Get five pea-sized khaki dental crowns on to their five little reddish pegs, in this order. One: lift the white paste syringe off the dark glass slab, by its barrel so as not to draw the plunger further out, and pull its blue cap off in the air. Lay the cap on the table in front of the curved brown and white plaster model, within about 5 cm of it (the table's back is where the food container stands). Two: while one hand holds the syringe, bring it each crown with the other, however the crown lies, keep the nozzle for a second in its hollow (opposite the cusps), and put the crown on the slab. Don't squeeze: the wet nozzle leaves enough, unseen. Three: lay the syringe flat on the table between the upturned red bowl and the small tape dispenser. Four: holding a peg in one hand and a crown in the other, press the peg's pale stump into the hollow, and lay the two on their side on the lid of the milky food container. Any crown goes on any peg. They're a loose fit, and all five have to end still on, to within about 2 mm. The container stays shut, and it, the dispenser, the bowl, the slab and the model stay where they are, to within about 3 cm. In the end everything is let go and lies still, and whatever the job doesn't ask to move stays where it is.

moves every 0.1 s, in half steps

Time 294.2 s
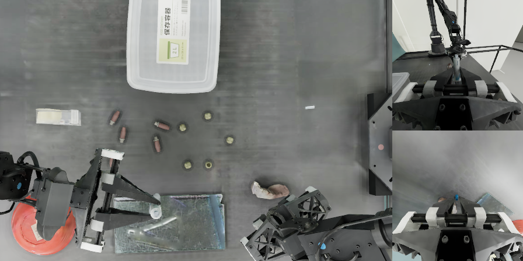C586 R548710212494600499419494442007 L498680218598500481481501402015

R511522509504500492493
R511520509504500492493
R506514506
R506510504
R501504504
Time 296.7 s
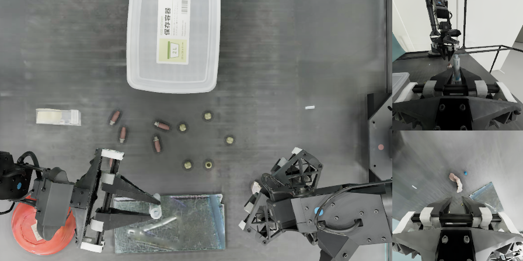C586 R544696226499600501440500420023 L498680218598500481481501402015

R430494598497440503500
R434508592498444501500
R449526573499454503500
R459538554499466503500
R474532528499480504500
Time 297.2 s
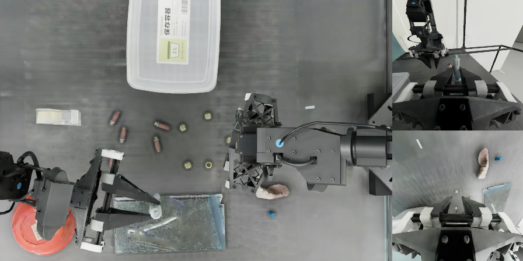C586 R533701246499600499479499402023 L498680218598500481481501402015

R484524508499492504500
R487508500
R491502499
R496498499
hold
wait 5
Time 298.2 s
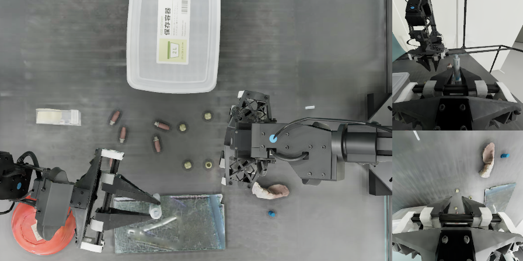C586 R532703247498600498481498402023 L498680218598500481481501402015

hold
R499510498
R499522498
R499542498
R504554499
R506552498
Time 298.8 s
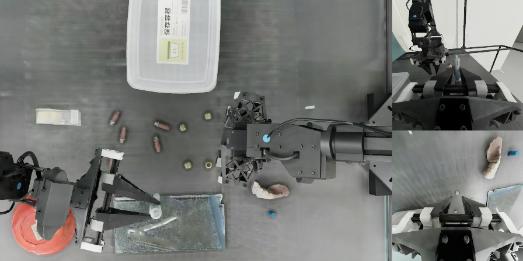C586 R531710247497600499481498402023 L498680218598500481481501402015

R506544498
R506528498
R506514500
R506506498
R506504500
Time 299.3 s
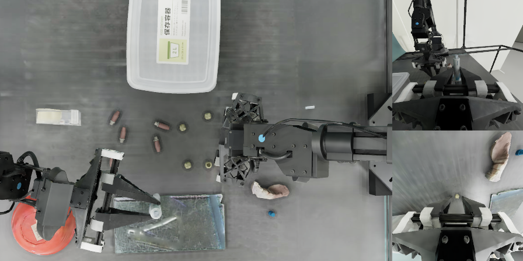C586 R531714247497600499481498402023 L498680218598500481481501402015

R506504498
R504502499
hold
hold
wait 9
R500500500500500500477
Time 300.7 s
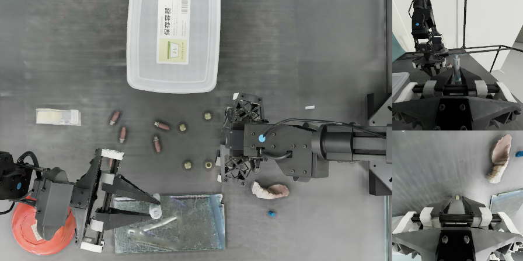C586 R531714247497600499481498402017 L498680218598500481481501402015

R500500500500498500477
R502502499499500498489
R500498500500500500490
R499500498500500500490
R497500499500500500490
R499478498
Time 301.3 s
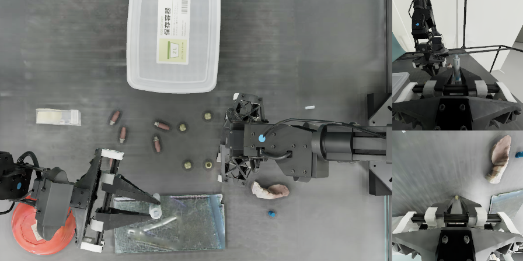C586 R532714247498600499481498402010 L498680218598500481481501402015

R498456501
R474406486501494502490
R449366469500490506490
R414332441501482508490
R390318419499478509490
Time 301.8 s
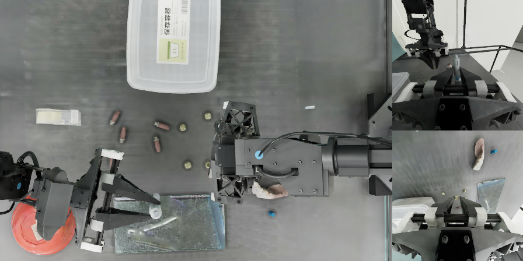C586 R526696242500600499486499401010 L498680218598500481481501402015

R375322406499476509490
R371336403498478507490
R386376414498482505490
R403408428498486505490
R440454455499492504490
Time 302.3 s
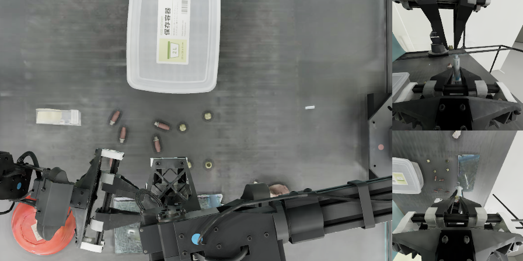C586 R500666222498600498503498400010 L498680218598500481481501402015

R467484478
R485500493499500503490
R491500499
R491492503
R494490500
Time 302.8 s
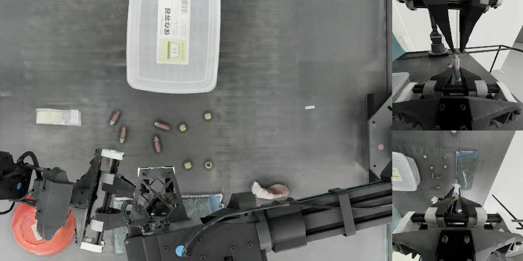C586 R498668220498600498504498400010 L498680218598500481481501402015

R496490501
R496490501
R496490501
R497490503
R498490501
R497490503
R497490503
R498490501
R498490501
R498492501
R499492503
R499494503
R499494503
R500496500
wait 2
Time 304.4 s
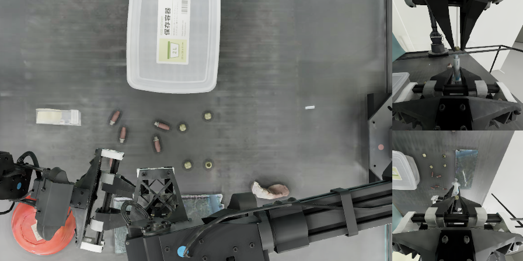C586 R497667219496600497504497400010 L498680218598500481481501402015

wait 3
R501502504502500499491
R501502504504500499491
R502506506
R501510502503500497491
R501518502502500495491
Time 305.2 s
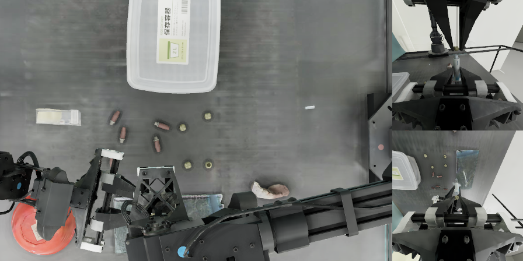C586 R497667220497600498504498400010 L498680218598500481481501402015

R501522502502500493491
R499528498502500493491
R498532501501500491491
R498530501502500493491
R499528503502500493491
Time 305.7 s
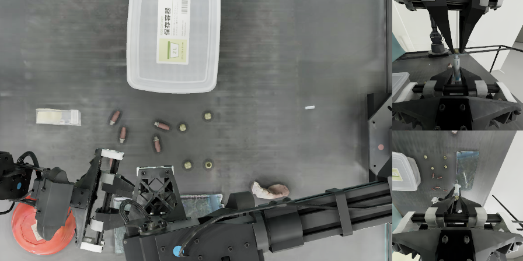C586 R498668220499600499504499400010 L498680218598500481481501402015

R499524503
R499524503
R500520500
R498520501
R498520501
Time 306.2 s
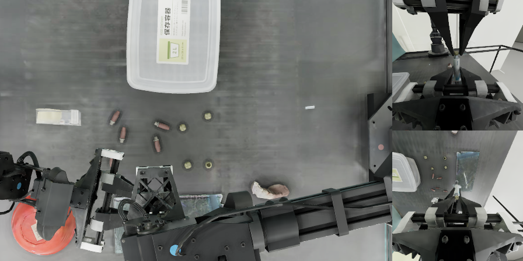C586 R497670220500600499504499400010 L498680218598500481481501402015

R500514500
R500508500
R501504502
hold
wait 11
R498496501
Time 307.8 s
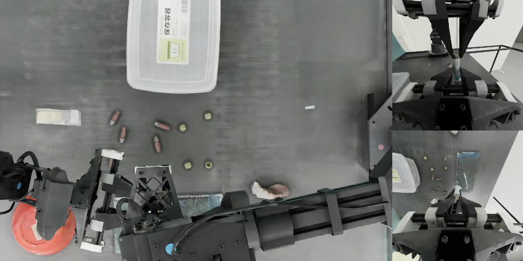C586 R498671220501600499504499400010 L498680219598500481481501402015

R497490499501500502491
R493478498
R492466496499500504491
R495468498
R497474497
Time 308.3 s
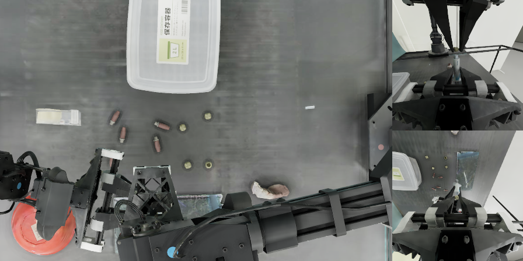C586 R497666220500600499504499400010 L498680219598500481481501402015

R521484488499496503491
R542492479499494503491
R582502461499486504491
R614510444498480505491
R624544436498476505491
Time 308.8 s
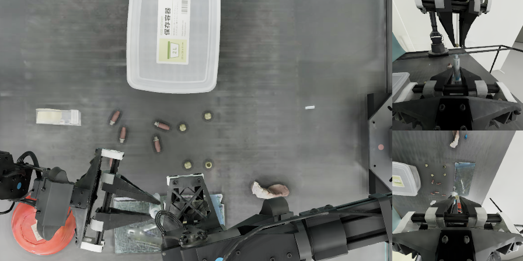C586 R511668216499600499510499401010 L498680219598500481481501402015

R619574440498476505491
R583606459497484503491
R550624474498490501491
R525632485
R516640490
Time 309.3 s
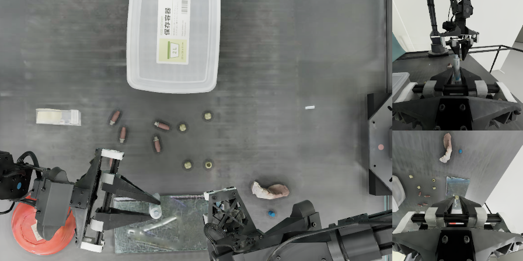C586 R523688210496600497518498402010 L498680219598500481481501402015

R512634492
R510624492
R510594492
R512570492
R512542492
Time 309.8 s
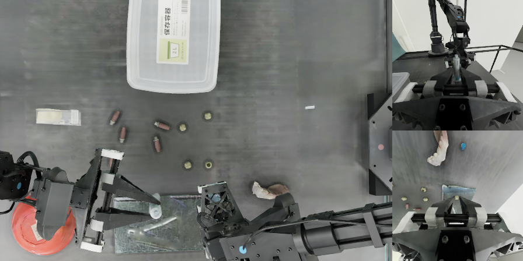C586 R523710210496600497518498402010 L498680219598500481481501402015

R514524493
R514516493
R513514495
R514512493
R514512493
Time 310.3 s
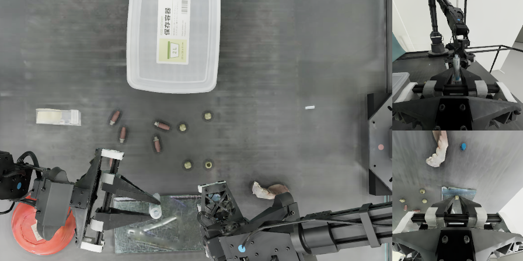C586 R523712210496600497519498402010 L498680219598500481481501402015

R512510492
R509508495
R502504499
hold
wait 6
R500500500500500500515
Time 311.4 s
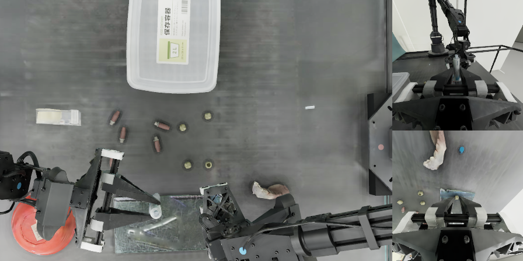C586 R524713209497600497519498402010 L498680219598500481481501402015

R499498498501500502515
R498498501501500502511
hold
hold
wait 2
R500478500
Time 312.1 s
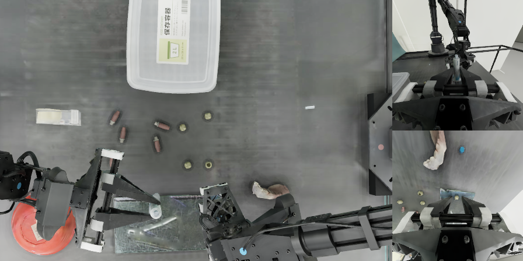C586 R524713209497600498520498402023 L498680219598500481481501402015

R500458500
R488432519500508500500
R471412539499514503500
R449426579498526505500
R435450613499536504500
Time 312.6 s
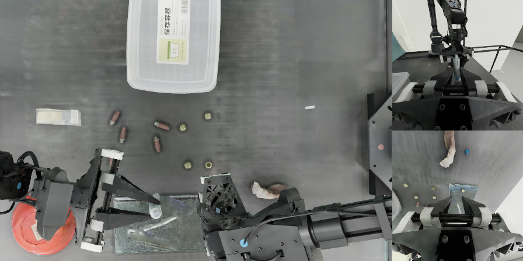C586 R522702217499600498511499401023 L498680219598500481481501402015

R433472620499538503500
R437482613501534502500
R458502574500522500500
R473512539500512500500
R486516513
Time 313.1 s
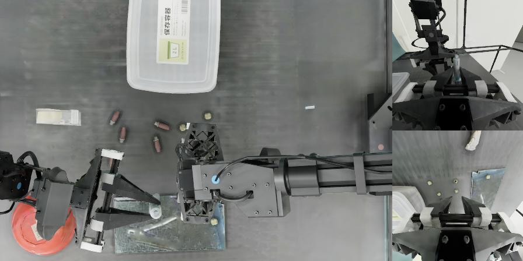C586 R514701235500600499494499400023 L498680219598500481481501402015

R487518506
R489510506
R491504505
R494500506
R496500506
R493500504
R496500506
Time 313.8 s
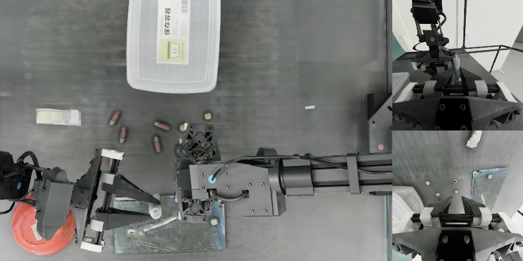C586 R513703234499600499494499400023 L498680219598500481481501402015

R495500504
R496498506
R495496504
R497498503
R496498499
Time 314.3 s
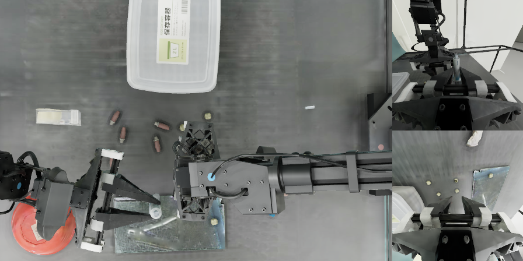C586 R512703235499600499493499400023 L498680219598500481481501402015

hold
hold
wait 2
R500512500
R500522500
R502542499
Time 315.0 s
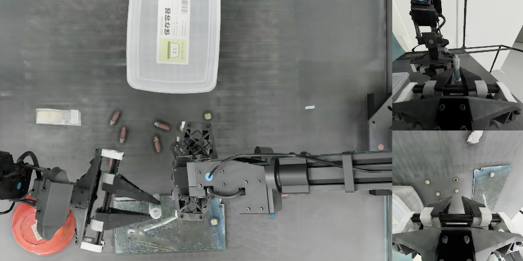C586 R511705235498600499493499400023 L498680219598500481481501402015

R506556500
R508554499
R511546501
R511528501
R513516500
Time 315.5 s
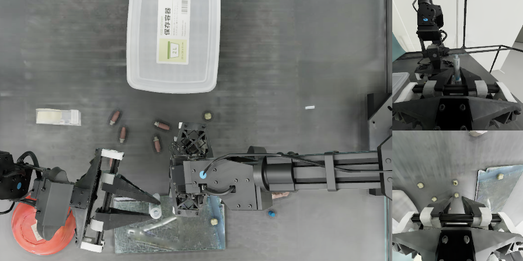C586 R511713235497600499493499400023 L498680219598500481481501402015

R511508501
R513506500
R511506501
R511508501
R510506499
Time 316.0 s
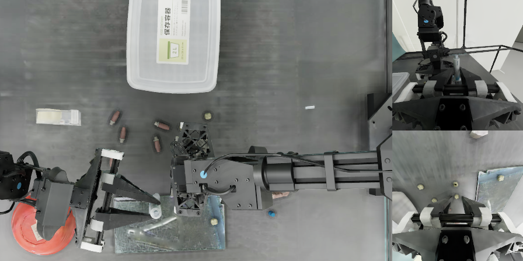C586 R511714235498600499492499400023 L498680219598500481481501402015

R504502501
hold
hold
hold
R502500499498500501477
R502500499498500501477
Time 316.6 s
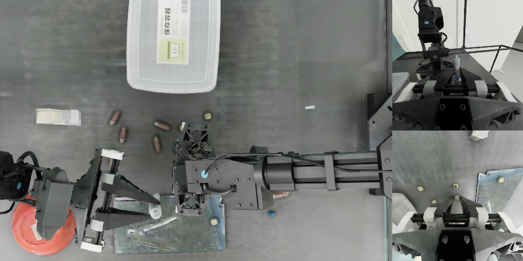C586 R512715235499600499492499400013 L498680219598500481481501402015

R500500500500500500487
R500498500500500500487
R498498501501500502487
R500478500
R500456500
R499404498
R493364498
R476330487500498506490
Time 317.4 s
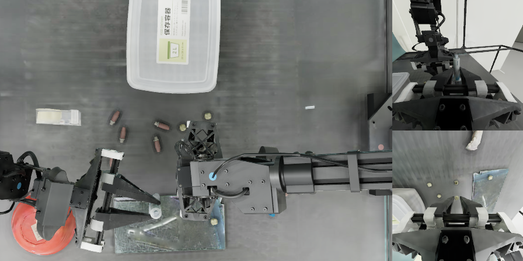C586 R513700235501600499492499400013 L498680219598500481481501402015

R464316476498494507490
R444322449498488507490
R428330425498484507490
R428370421498482507490
R437414427499484504490
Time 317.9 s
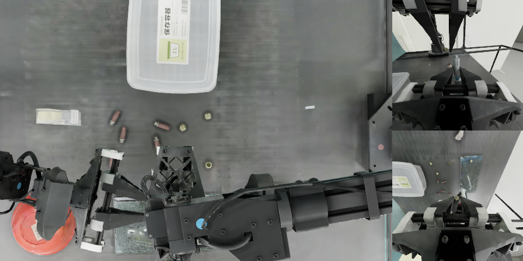C586 R501667225498600498500498400013 L498680219598500481481501402015

R459466455501490502490
R479496476
R490508489
R492506494
R496504495
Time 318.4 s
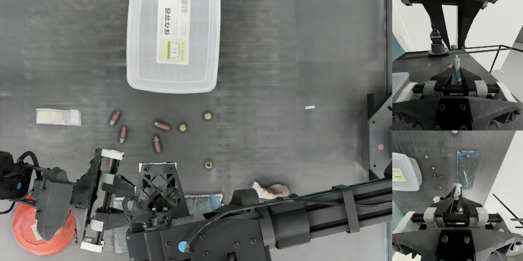C586 R498666221497600498503498400013 L498680219598500481481501402015

R498504494
R498498494
R498500494
R497496492
R498498494
R498496494
R498498494
R498498494
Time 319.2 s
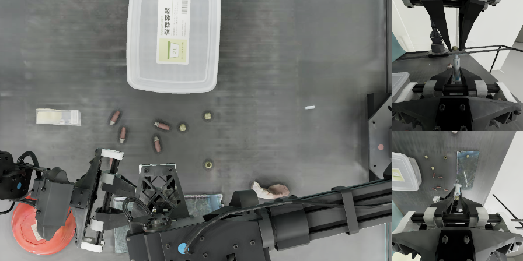C586 R498667221497600498503498400013 L498680219598500481481501402015

hold
R496494501
hold
hold
hold
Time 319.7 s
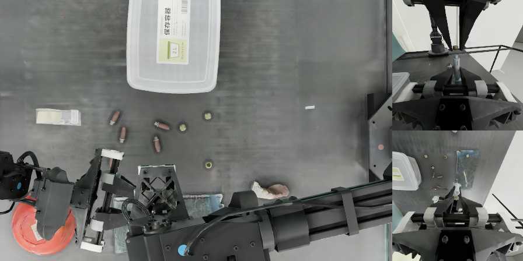C586 R498667220497600498504498400013 L498680219598500481481501402015

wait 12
R500502500499500498490
R500502500
R499506498
R500510500499500496490
R499514498
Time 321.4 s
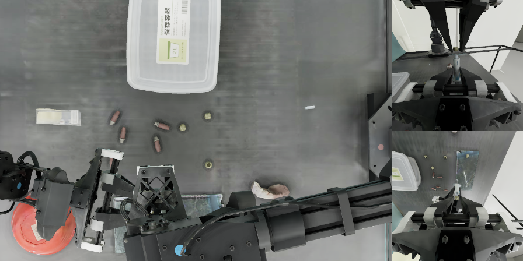C586 R497668220498600498504498400013 L498680219598500481481501402015

R502520499498500494490
R500520500
R501520497500500494490
R503518501
R503514501
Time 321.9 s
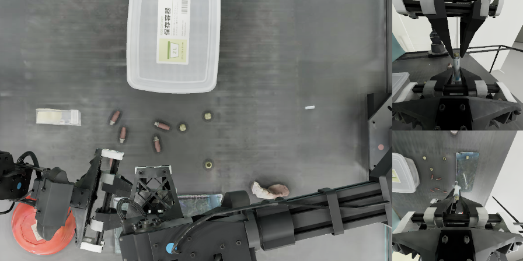C586 R497671220501600498504498400013 L498680218598500481481501402015

R501508502
R501506502
R500506500
R503504501
R503504501
R503504501
R503504501
R503504501
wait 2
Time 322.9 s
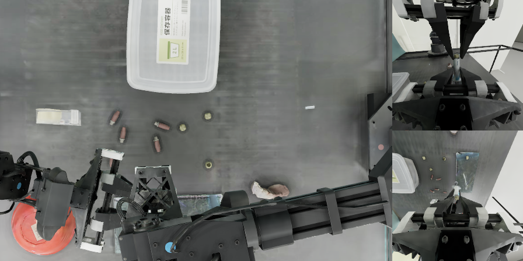C586 R498672220502600498504498400013 L498680218598500481481501402015

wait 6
L499496498
hold
hold
hold
hold
R498494501
R496490499
R495474498501500502490
R489462499
R490466497
R490472497
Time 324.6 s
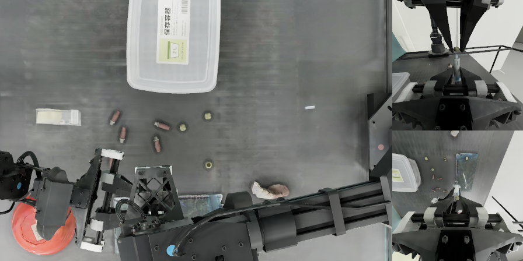C586 R498667220502600498504498400013 L498680219598500481481501402015

R513484495499500504490
R536492494499498504490
R575500491500494506490
R603506486500492506490
R613538478500488506490
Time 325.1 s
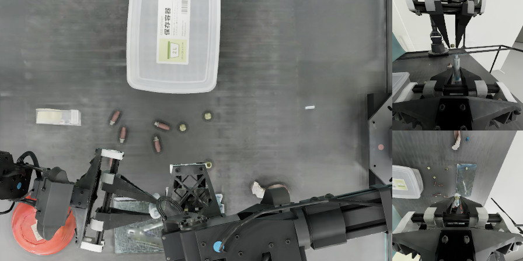C586 R511669221501600498506498400013 L498680219598500481481501402015

R609568477500486506490
R576600482500490506490
R544616487499494504490
R518630492
R508636493
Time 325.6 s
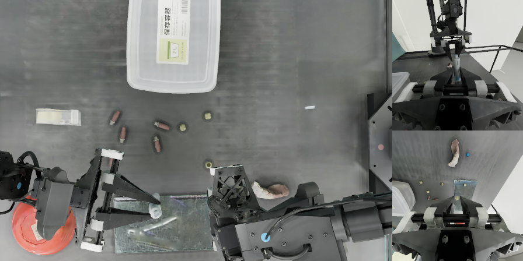C586 R524691219497600497511498401013 L498680219598500481481501402015

R501632491
R501624491
R502594493
R504572492
R504542492
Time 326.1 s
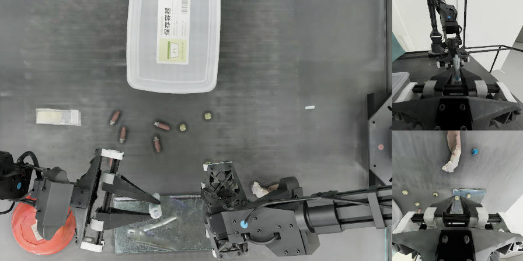C586 R524711219497600497510498401013 L498680219598500481481501402015

R504524492
R504514492
R504512492
R504512492
R504512494
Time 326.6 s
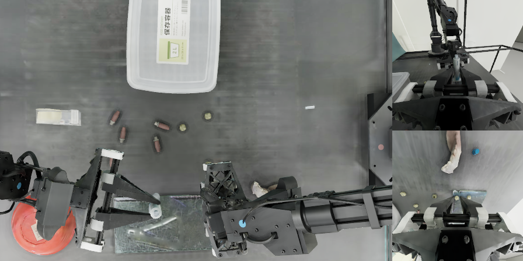C586 R524712219497600498510498401013 L498680219598500481481501402015

R502508493
R501504496
hold
hold
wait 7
R499500498500498500514
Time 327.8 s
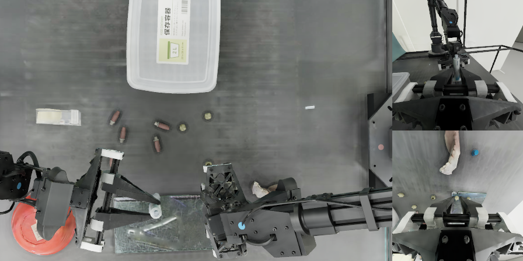C586 R524713218498600498511498401014 L498680219598500481481501402015

R499498498500500500512
R499498498500500500509
hold
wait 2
R498478501
R498458501
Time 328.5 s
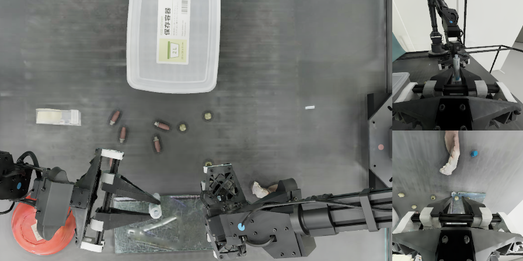C586 R525712218499600498511498401024 L498680219598500481481501402015

R489430517502516506500
R480412534505530509500
R465428569510560516500
R452454599512582521500
R446476624513596525500
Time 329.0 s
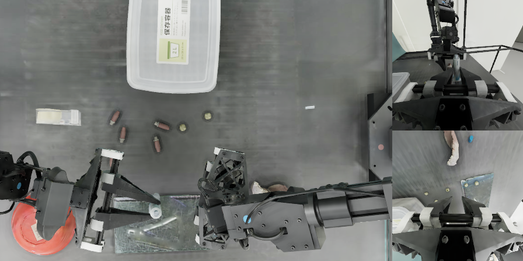C586 R520701228493600506471504404024 L498680219598500481481501402015

R442484632512600530500
R446486620510590528500
R453492609509580526500
R467504577506552517500
R480514547501528510500
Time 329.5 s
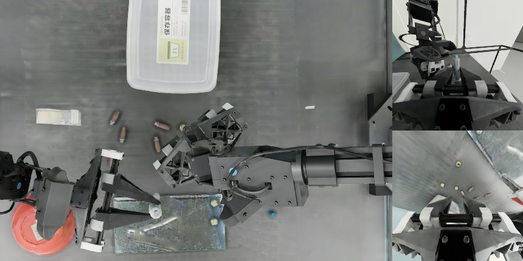C586 R510700250484597520422500437024 L498680219598500481481501402015

R489518525500512506500
R494522513499506503500
R499516511
R502510512
R502504512
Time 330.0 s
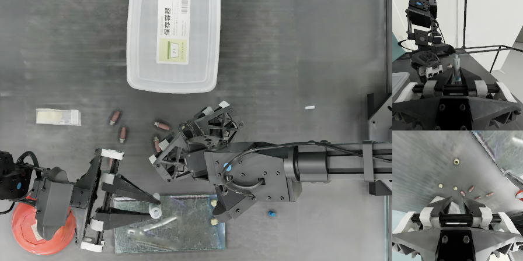C586 R508703250483596520421498439024 L498680219598500481481501402015

R502504512
R501502510
R501502510
R503504509
R503504503
R503502503
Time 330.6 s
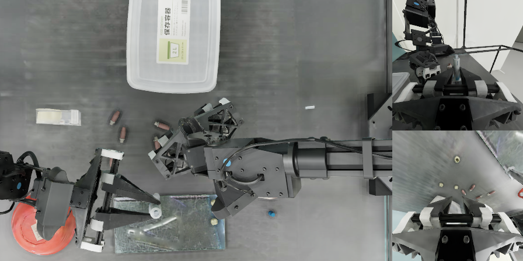C586 R508703252483596520420498440024 L498680219598500481481501402015

hold
hold
R504502501
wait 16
R500512500
R498522501
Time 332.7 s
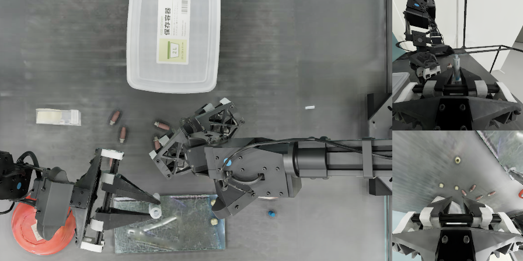C586 R508704252483596520420498440024 L498680219598500481481501402015

R501542502
R504558501
R503552503
R501544504
R501526502
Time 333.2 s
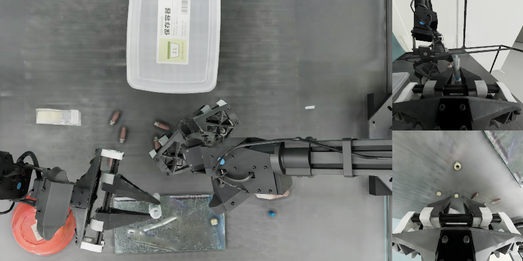C586 R508713252482596520420497440024 L498680219598500481481501402015

R501514502
R501504502
R503504501
R503504501
R503504501
R503502503
R503502503
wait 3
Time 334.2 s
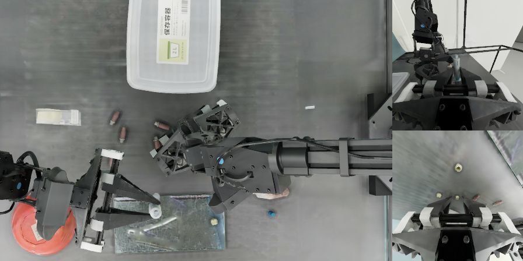C586 R509715252483597520420498441024 L498680219598500481481501402015

R498500501503500501476
R498500501501500502476
R499500498500498500489
R499500498500498500490
R501500497500498500490
R501500497500500500490
R501480497
